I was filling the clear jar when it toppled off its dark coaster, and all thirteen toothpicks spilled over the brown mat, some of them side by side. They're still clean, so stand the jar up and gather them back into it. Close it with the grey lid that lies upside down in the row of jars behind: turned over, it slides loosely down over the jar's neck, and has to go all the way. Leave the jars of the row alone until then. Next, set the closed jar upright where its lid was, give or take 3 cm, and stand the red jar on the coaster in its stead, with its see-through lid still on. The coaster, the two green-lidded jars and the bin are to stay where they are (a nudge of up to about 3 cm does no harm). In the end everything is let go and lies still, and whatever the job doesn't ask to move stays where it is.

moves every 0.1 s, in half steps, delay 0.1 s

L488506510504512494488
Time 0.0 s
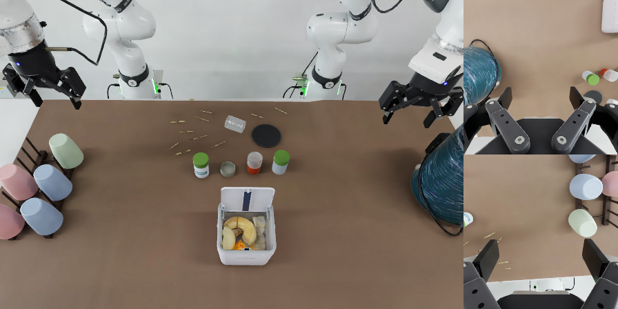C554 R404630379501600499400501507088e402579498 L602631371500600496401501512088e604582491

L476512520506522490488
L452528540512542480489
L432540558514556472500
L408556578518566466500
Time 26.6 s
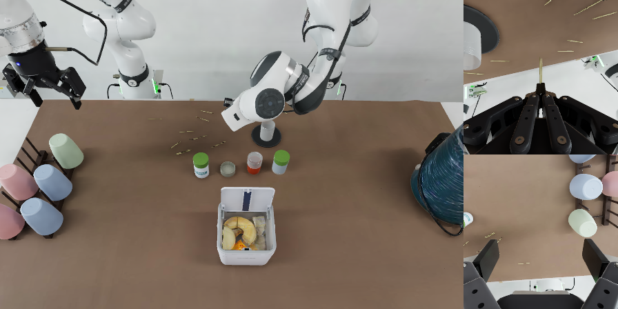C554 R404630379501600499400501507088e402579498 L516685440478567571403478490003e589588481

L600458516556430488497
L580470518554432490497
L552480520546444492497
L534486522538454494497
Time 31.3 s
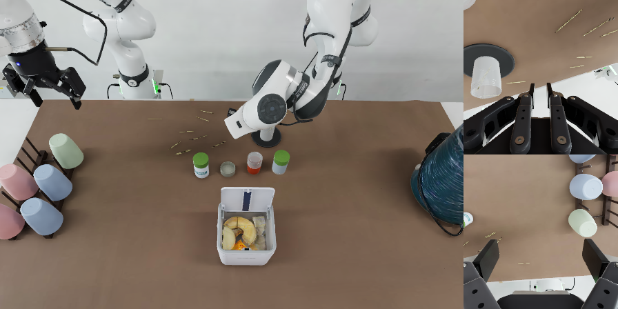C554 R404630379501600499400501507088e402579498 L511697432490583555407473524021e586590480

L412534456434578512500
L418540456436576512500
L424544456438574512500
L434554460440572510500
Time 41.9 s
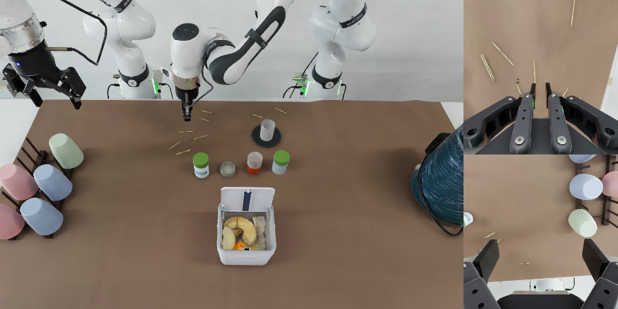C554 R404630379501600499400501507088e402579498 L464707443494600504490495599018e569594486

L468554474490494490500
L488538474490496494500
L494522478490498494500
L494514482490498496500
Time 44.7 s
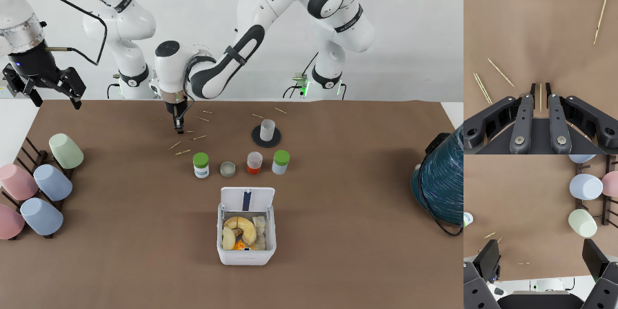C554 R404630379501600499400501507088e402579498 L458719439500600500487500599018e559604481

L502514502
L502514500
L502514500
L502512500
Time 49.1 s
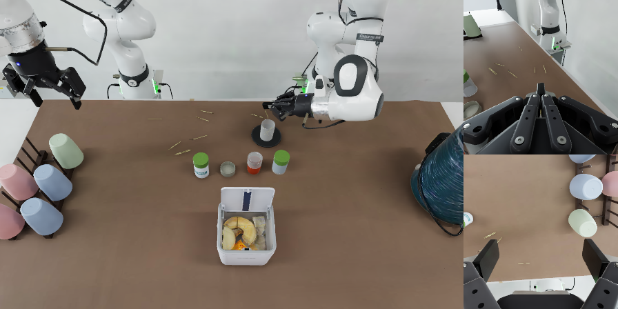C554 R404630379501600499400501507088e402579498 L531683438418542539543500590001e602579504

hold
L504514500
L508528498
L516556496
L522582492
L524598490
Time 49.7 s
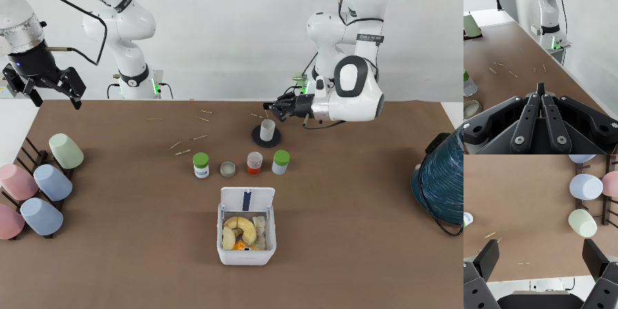C554 R404630379501600499400501507088e402579498 L532686438418542538543501590001e602579501

L522602488
L514582488
L508562488
L504538488500500498514
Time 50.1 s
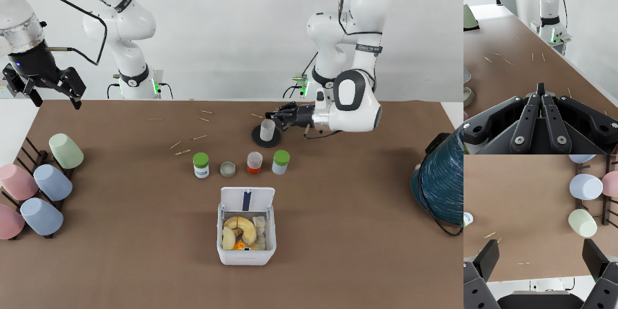C554 R404630379501600499400501507088e402579498 L534696438418541539543501590001e602581495

L502524486500498498511
L500508486500498496510
L498498486500496494500
L476486486498486476506
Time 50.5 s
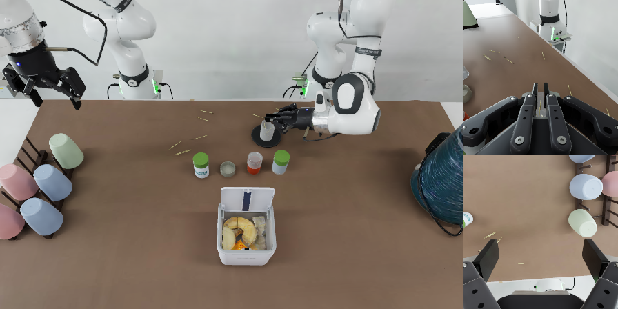C554 R404630379501600499400501507088e402579498 L535697438418541539543501590012e601581495

L456474486498474460506
L414474490498464440506
L384478501496458428500
L368490507496456428500
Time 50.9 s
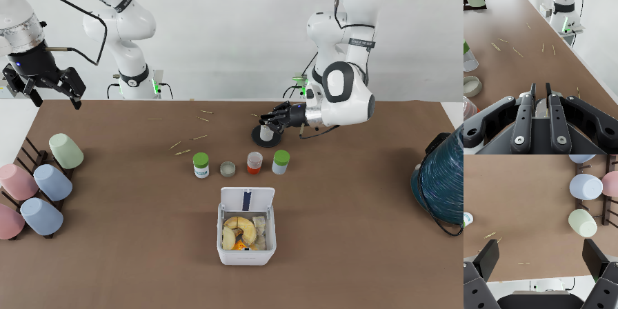C554 R404630379501600499400501507088e402579498 L527695433423557530531493595018e600580501

L364500507494458434500
L374516501496462440500
L380526487498466444500
L382530477498468450500
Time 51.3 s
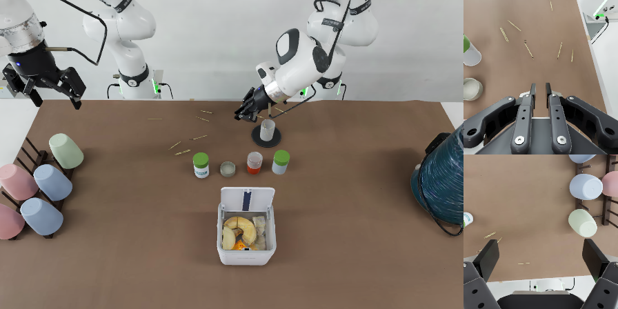C554 R404630379501600499400501507088e402579498 L507694436444581513507488599018e595578513

L380536469500470454500
L378542469500472458500
L378546469500472462500
L374552469500470460500
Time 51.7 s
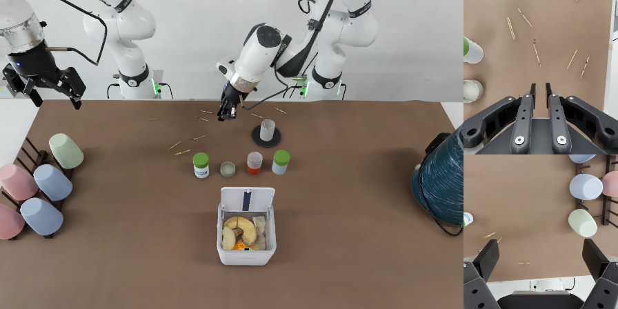C554 R404630379501600499400501507088e402579498 L491697435469595504486491599018e588581503

L374558473500468456500
L382570475502468454500
L392582473500470454500
L420584472500480468500
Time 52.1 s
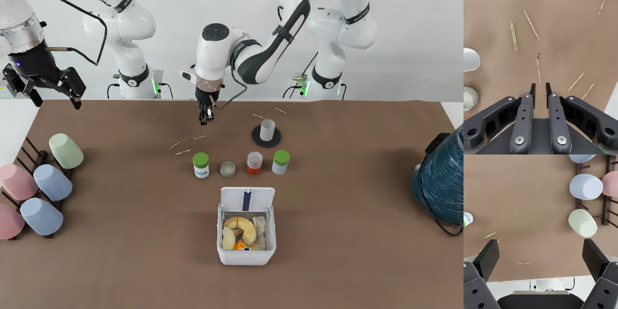C554 R404630379501600499400501507088e402579498 L476703435491600501469496595018e578589489

L444582470498488480500
L470568472498494490500
L488552474496496492500
L494534478494498494500
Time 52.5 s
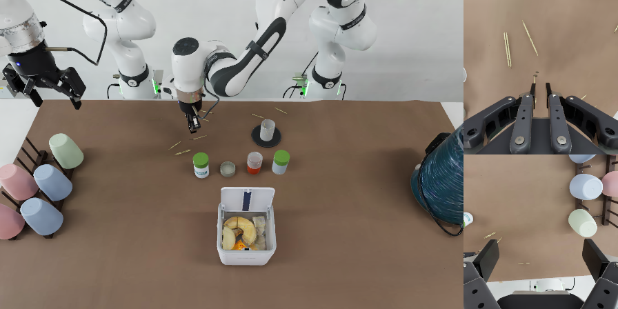C554 R404630379501600499400501507088e402579498 L470713433497600504464496593018e569596481

L494526482492498494500
L492524486492498494500
L492528486492498496500
L492532488492500496500
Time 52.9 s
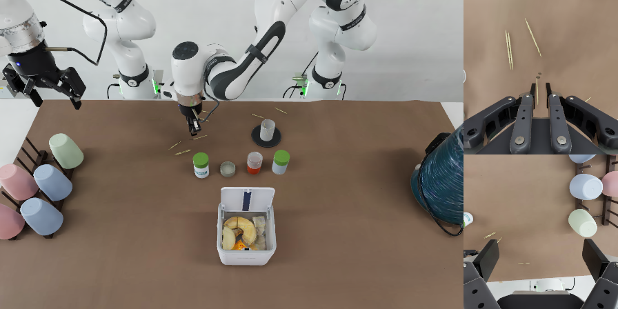C554 R404630379501600499400501507088e402579498 L471714433498600503464496593018e568597480

L492536486492500496500
L490534486492500496500
L488534486492500496500
L488530486492500498500
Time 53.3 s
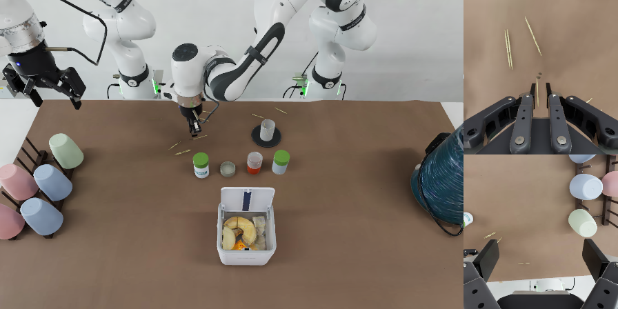C554 R404630379501600499400501507088e402579498 L471715433499600504464496593018e568598480

L488526486492500498500
L488524486492500498500
L488522486492500498500
L488522486492500498500
L488522486492500498500
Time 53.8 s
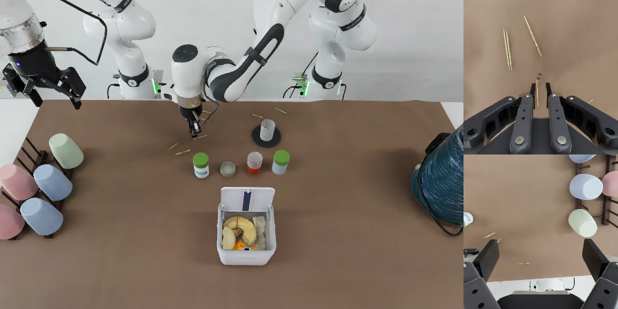C554 R404630379501600499400501507088e402579498 L471716432499600503464497593018e567598480

L490520490494500498500
L490514494
L494506494
L498500496
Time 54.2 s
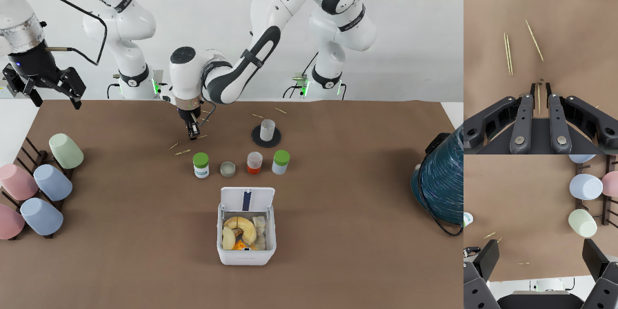C554 R404630379501600499400501507088e402579498 L469719431500600500464500593018e566600479

L500496496
L502496498
L504498500
L504498502
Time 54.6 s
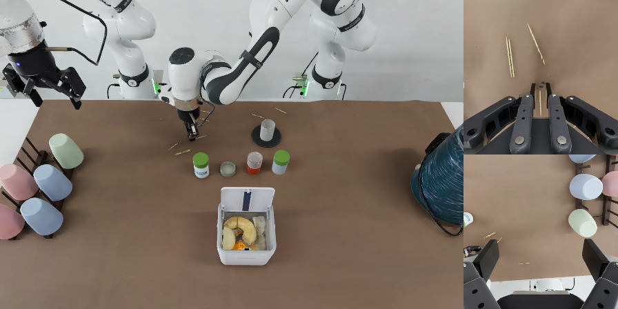C554 R404630379501600499400501507088e402579498 L469719431499600500464500593018e565600479

L504498502
L504498502
L504498502
L504498502
L504498502
L504504502
L506508502
L506512502
L504514504
L504518502
L502518502
L502520500
L500520500
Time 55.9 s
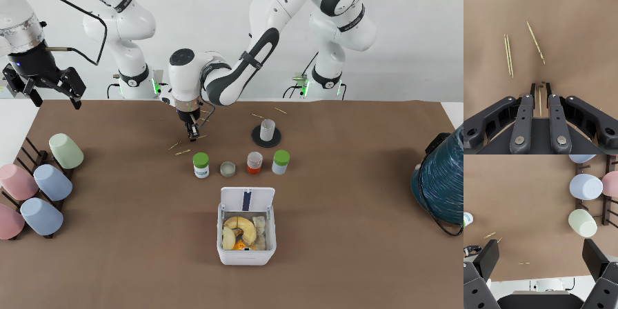C554 R404630379501600499400501507088e402579498 L470720431500600500464500593018e565600479

L500518500
L498518500
L498518500
L498518500
L498520500500498502482
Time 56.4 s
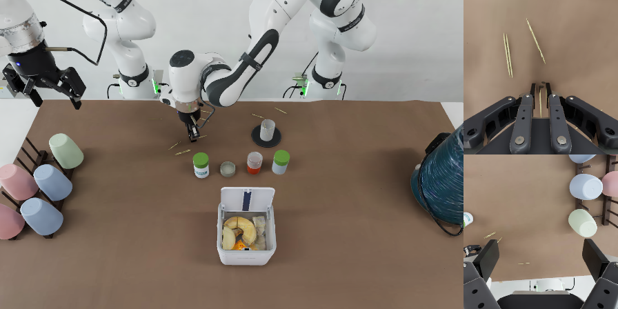C554 R404630379501600499400501507088e402579498 L470721431501600500464500593018e565601478

L498520500500498502482
L498510500500498502483
L498500500
L500476500500502504500
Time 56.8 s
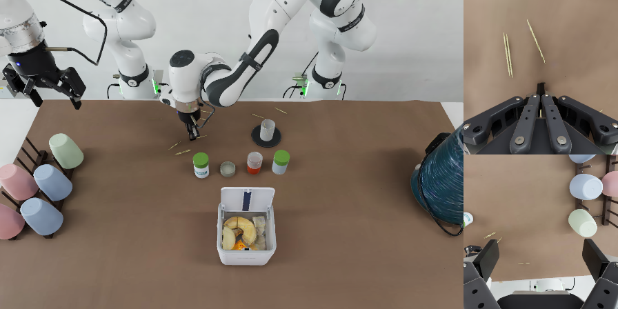C554 R404630379501600499400501507088e402579498 L470721431500600500463500593001e566600479

L502452500500502506500
L518414502500514524499
L538382508502524540499
L572376514504532550499
L608382519502534554499
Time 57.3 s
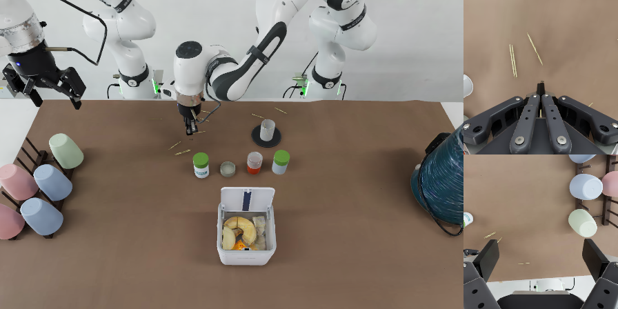C554 R404630379501600499400501507088e402579498 L469708430484599503473493596001e573594484

L626404521498530548499
L628424523496526544499
L632434523494526542499
L630436523492526544499
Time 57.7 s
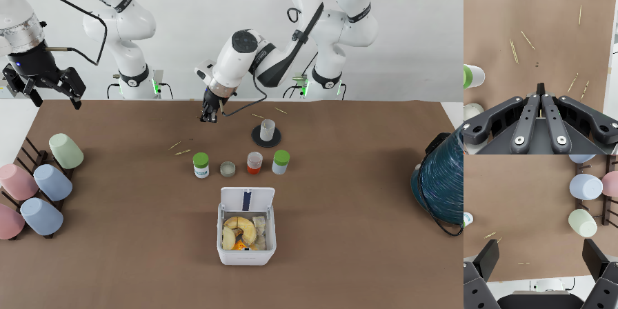C554 R404630379501600499400501507088e402579498 L482695432462592510489485598001e587583496

L642434525492528548499
L654430525494530552499
L664434525496534562499
L666438525496538568499
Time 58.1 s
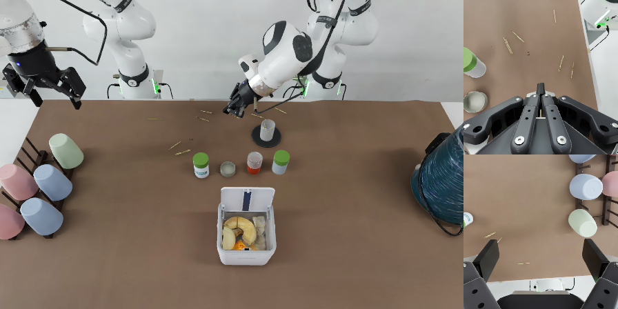C554 R404630379501600499400501507088e402579498 L505685435441578519512485598001e596578513

L648460523496538574499
L624480519496538576499
L580502512498530566499
L546520502498524556499
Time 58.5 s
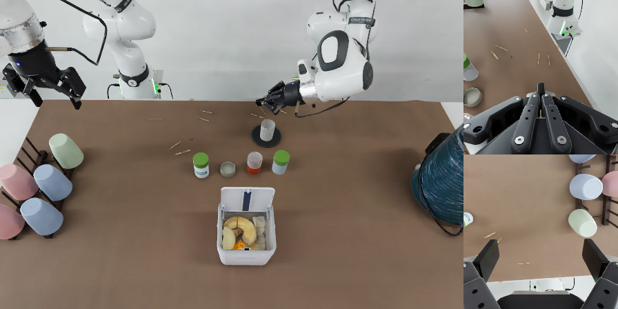C554 R404630379501600499400501507088e402579498 L530680439424555534537493593001e601578514

L510520492498512538499
L490512486498506524499
L482498482498500516499
L482488482496498512499
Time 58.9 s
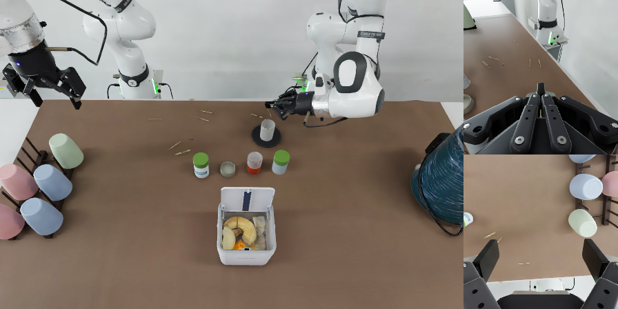C554 R404630379501600499400501507088e402579498 L533685440420545540543496590001e602578506

L484484484496498512499
L484486486496496510499
L488492490496498508499
L494498492
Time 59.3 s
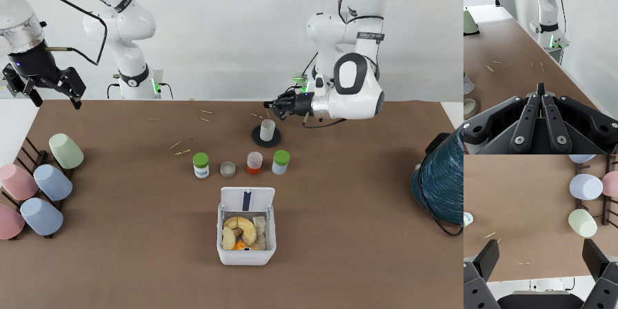C554 R404630379501600499400501507088e402579498 L531683439418543539543499590001e602579505

L496500496
hold
hold
hold
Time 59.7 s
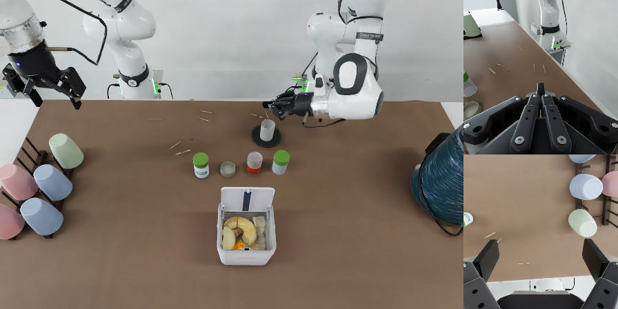C554 R404630379501600499400501507088e402579498 L531683439418542539543500590001e602579505

hold
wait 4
L506516500
L510530498
L516556494
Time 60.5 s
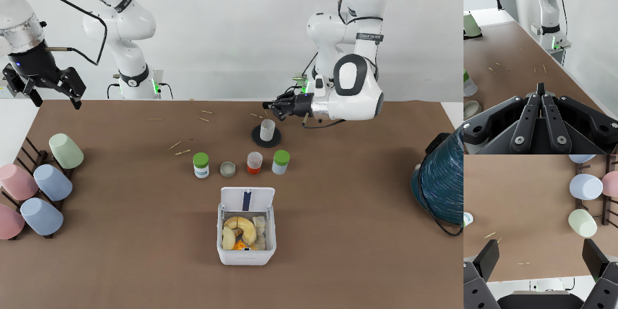C554 R404630379501600499400501507088e402579498 L531683438418542539543500590001e602579503

L522578490
L524588490
L522590490
L516568492
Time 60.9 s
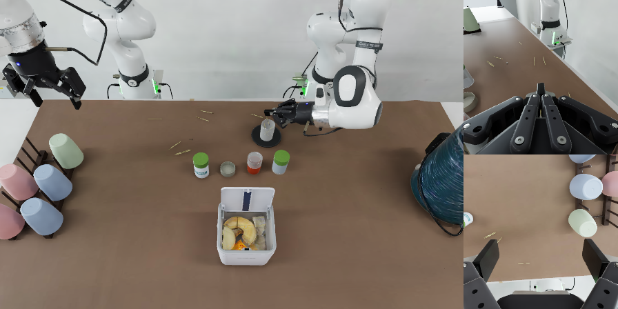C554 R404630379501600499400501507088e402579498 L534694438417541539543500590001e602581496

L510546492
L506524492498500498514
L504512492498498496511
L502496492498498494510
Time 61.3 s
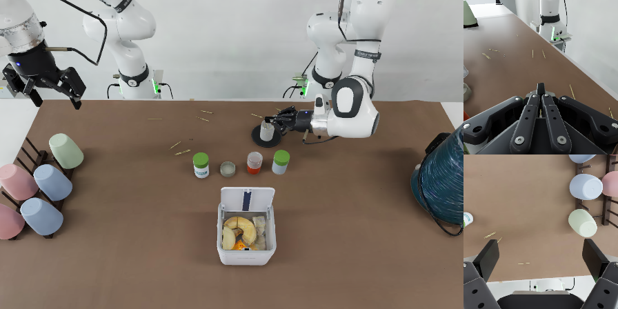C554 R404630379501600499400501507088e402579498 L534699437417540540543500590014e602582490

L500486494498496492500
L476472488498484476512
L452462484498474458513
L414462480498464442512
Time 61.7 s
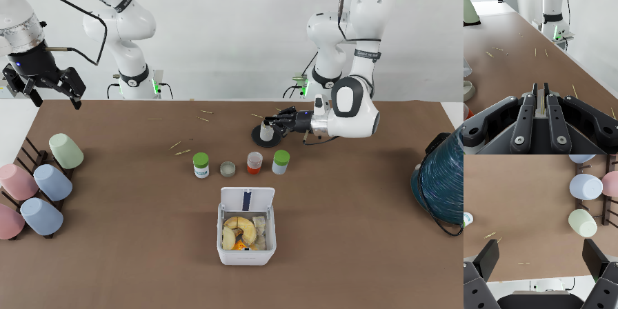C554 R404630379501600499400501507088e402579498 L532698434418545536538496592024e600582494

L386464481496460434500
L364478481496456432500
L354490475496456436500
L356502465496458440500
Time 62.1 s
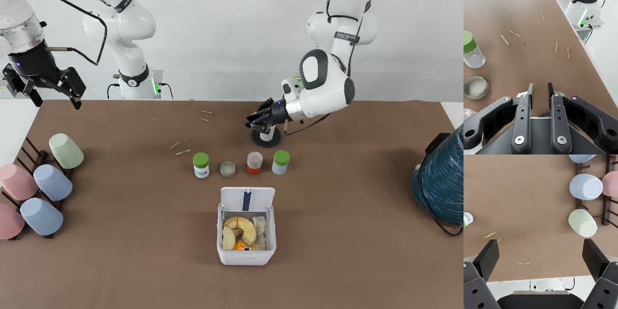C554 R404630379501600499400501507088e402579498 L512695430433571520516487598024e596579503

L360510455496464444500
L370518447496468452500
L374526443498470460500
L376534441498470462500
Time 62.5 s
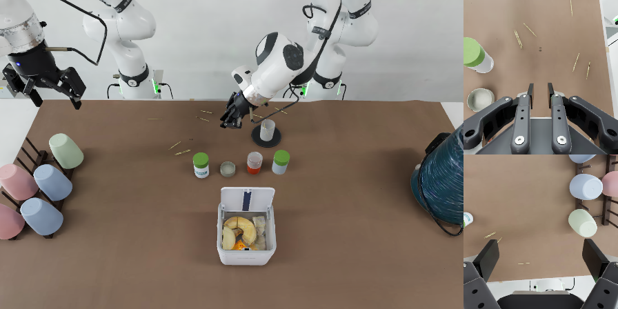C554 R404630379501600499400501507088e402579498 L493696427453588510495487599024e589582499

L372536441498470460500
L366536443496468458500
L364536445496466456500
L374538447496466454500
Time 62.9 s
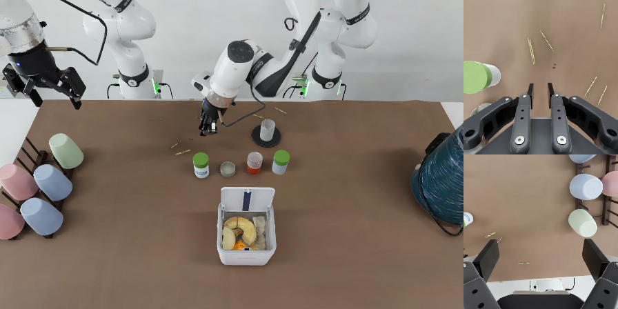C554 R404630379501600499400501507088e402579498 L475701421473596505477489597024e578590486

L384540447496466452500
L402548448494470458500
L416556450492476464500
L440554456490484478500
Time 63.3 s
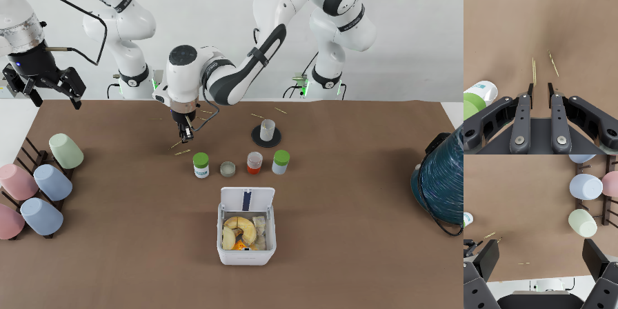C554 R404630379501600499400501507088e402579498 L463707418492600505463493593024e564602478

L462546462490490486500
L480528468490494492500
L494512474488496494500
L498500478488496494500
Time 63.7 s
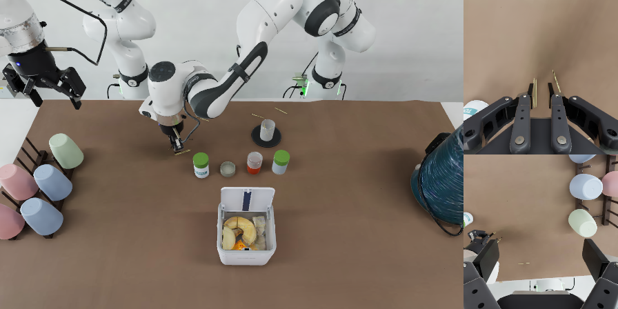C554 R404630379501600499400501507088e402579498 L457717415498600506459494591024e555614473

L498496484488498494500
L498498486488498494500
L498500486488498494500
L498504486488498494500
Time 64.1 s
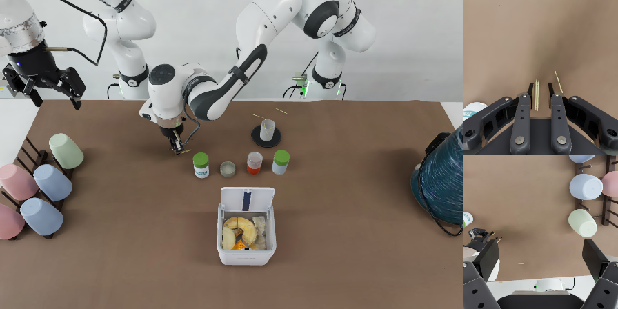C554 R404630379501600499400501507088e402579498 L457718415498600506459494591024e555615473

L496504486488498496500
L496502484486498496500
L494500484486498496500
L494496484486498496500
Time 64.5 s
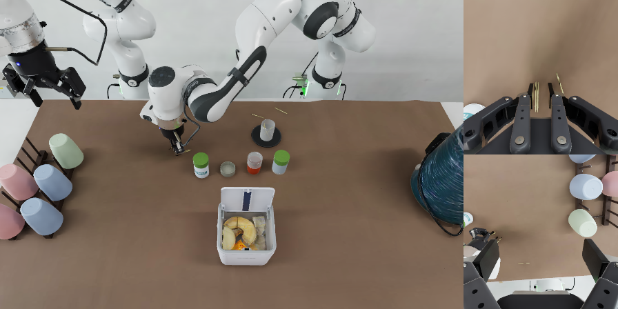C554 R404630379501600499400501507088e402579498 L457720415499600506459494591024e555615472

L492494484486498498500
L492494484486498498500
L492494484486498498500
L494494488490498498500
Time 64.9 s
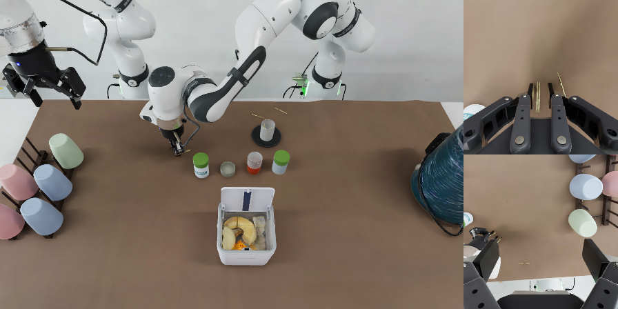C554 R404630379501600499400501507088e402579498 L457720414499600503458497591024e554615473

L496494494492498498500
L498494494
L502496496
L504498498
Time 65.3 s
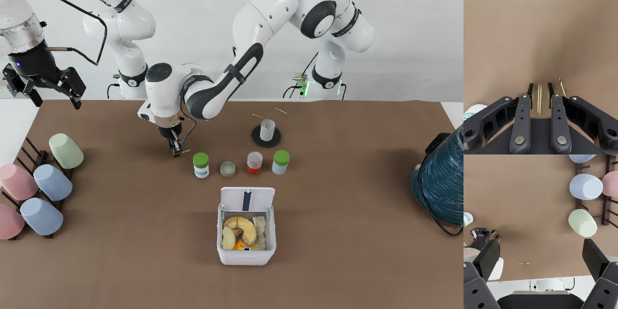C554 R404630379501600499400501507088e402579498 L456719413500600500458500591024e553615474

L504500498
hold
hold
hold
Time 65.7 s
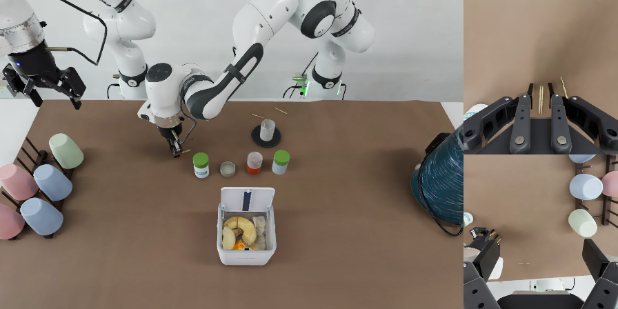C554 R404630379501600499400501507088e402579498 L456719413500600500457500591024e553615474

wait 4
L502502502
L502506502
L502510502
L502514502
L502516502
L500518502
L500520500
L500520500
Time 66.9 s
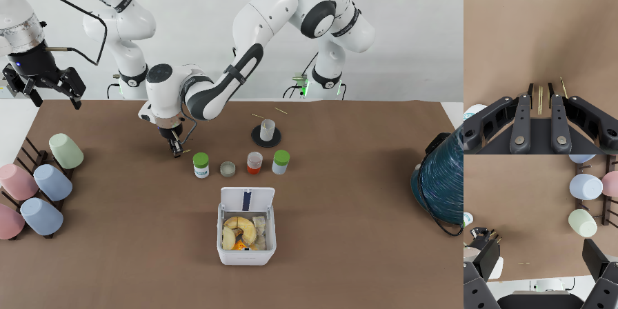C554 R404630379501600499400501507088e402579498 L457721413500600500458500591024e553615474

L498520498
L498518498
L500520498
L500520498
L500522498502500500476
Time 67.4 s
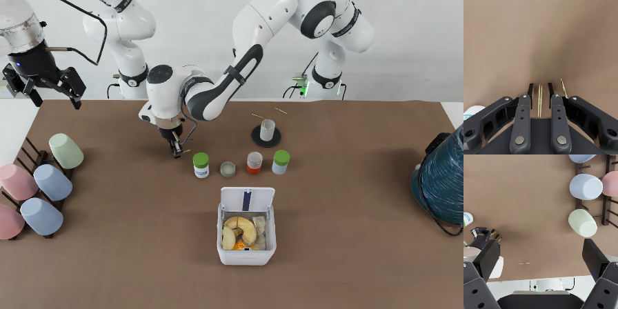C554 R404630379501600499400501507088e402579498 L457721413500600500458500591024e553616474

L500522498502500500476
L500522498502500500477
L500524498502500500493
L500514498
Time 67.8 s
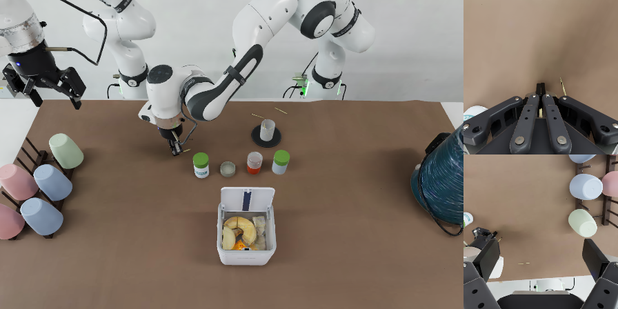C554 R404630379501600499400501507088e402579498 L456721414500600500458500591003e553615474

L500504498
L504474500502504504500
L506444500502506508497
L524412508502516522497
L544388518502526536497
L586378536504534548497
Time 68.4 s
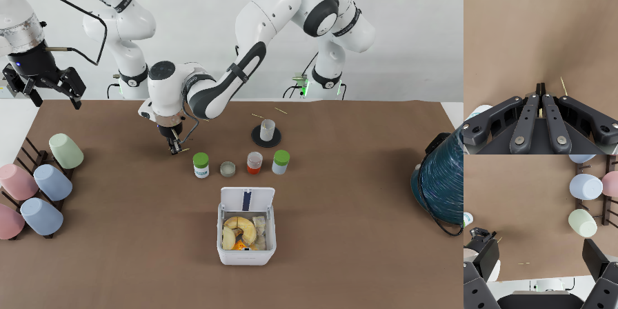C554 R404630379501600499400501507088e402579498 L455713412491600499463498593003e559609475

L626378553504538554497
L656392563502536552497
L672406569498534548497
L674424571496530542497
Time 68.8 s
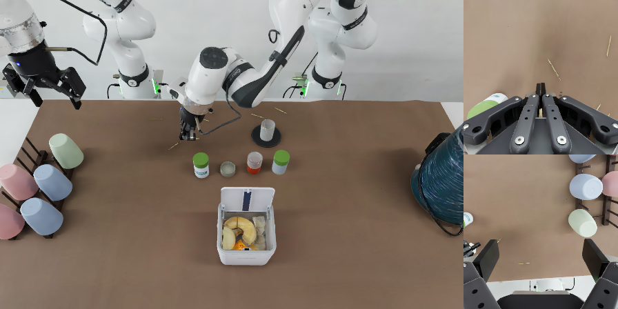C554 R404630379501600499400501507088e402579498 L467698415465593506481486597003e576594480

L668432569494530540497
L670436569492530544497
L672432573494534548497
L674434573494536554497
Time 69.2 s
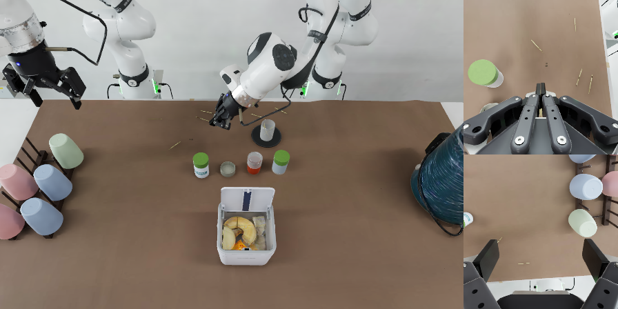C554 R404630379501600499400501507088e402579498 L495688424444581515504484599003e592581501

L670434571494536560497
L660450567494540570497
L646466565496544578497
L604486549496538570497
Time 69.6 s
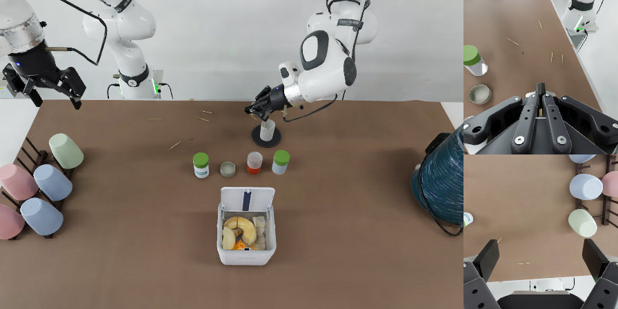C554 R404630379501600499400501507088e402579498 L520683433429565527526488596003e598578512

L562502528496528560497
L516502508496516540497
L488496498498510526497
L478486494498506518497
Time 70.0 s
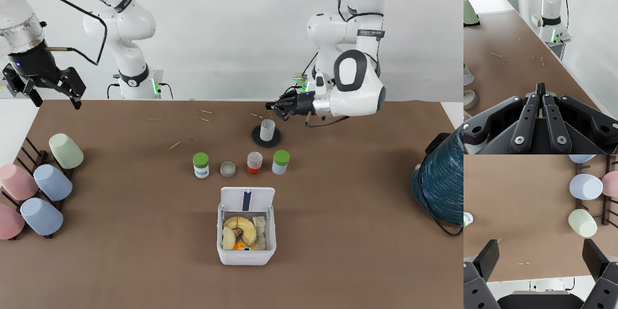C554 R404630379501600499400501507088e402579498 L534686440420547538541496591003e602578507

L476476488496502514497
L478472486496500514497
L478474488496500512497
L484480490498500510497
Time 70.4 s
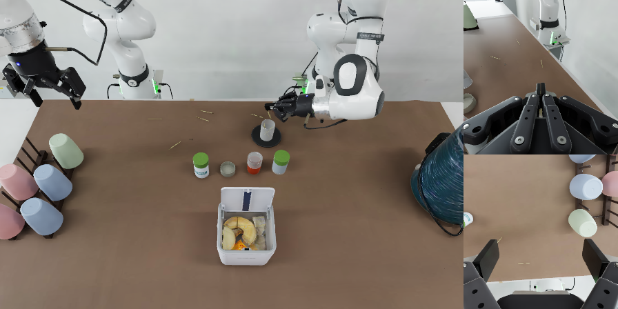C554 R404630379501600499400501507088e402579498 L532684439419544539542498591003e602579505

L488488494498500506497
L492496498
L496500500
hold
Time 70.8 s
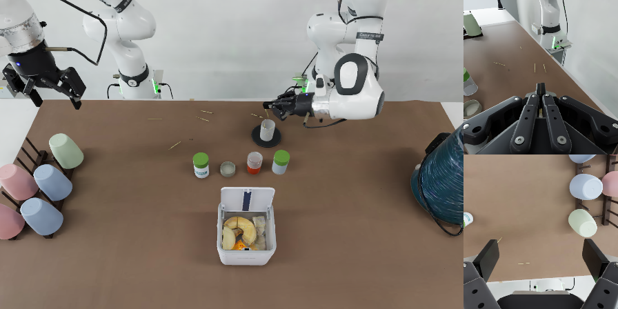C554 R404630379501600499400501507088e402579498 L531683438418542538542500591003e602579504

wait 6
L504516496
L508530494
L516558492
L522580488
L526588486
